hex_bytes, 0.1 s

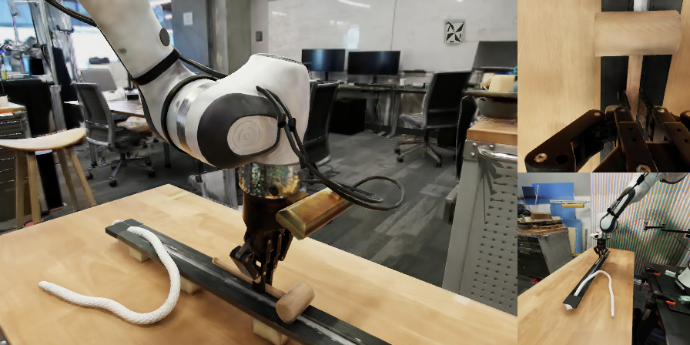R 2 348 495, -6 100 6, -64 0 -77, 11. Camera 430, 0 31 95, 100 1 0

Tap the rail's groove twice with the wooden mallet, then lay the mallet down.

801800806800800800FFB
